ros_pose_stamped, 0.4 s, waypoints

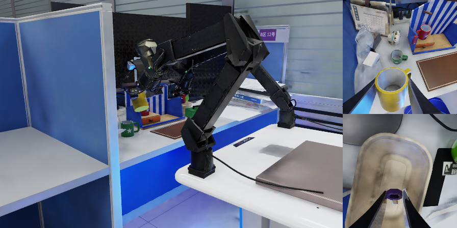R 543 -214 51, 41 1 -91, 9 -99 4, 27. L 306 261 174, 74 -21 -64, -28 -96 0, 52. Camera -442 910 365, 65 -71 -25, -74 -68 0
right_pose: {position: {x: 0.5429, y: -0.2140, z: 0.0509}, orientation: {x: 0.976, y: 0.050, z: 0.210, w: 0.008}}
right_gripper: {position: 0.0265}
left_pose: {position: {x: 0.3056, y: 0.2613, z: 0.1745}, orientation: {x: 0.897, y: -0.126, z: 0.420, w: 0.059}}
left_gripper: {position: 0.0516}

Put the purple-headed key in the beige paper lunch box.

right_pose: {position: {x: 0.5420, y: -0.2066, z: 0.0400}, orientation: {x: 0.976, y: 0.056, z: 0.209, w: -0.011}}
right_gripper: {position: 0.0142}
left_pose: {position: {x: 0.3057, y: 0.2614, z: 0.1746}, orientation: {x: 0.897, y: -0.126, z: 0.420, w: 0.059}}
left_gripper: {position: 0.0389}
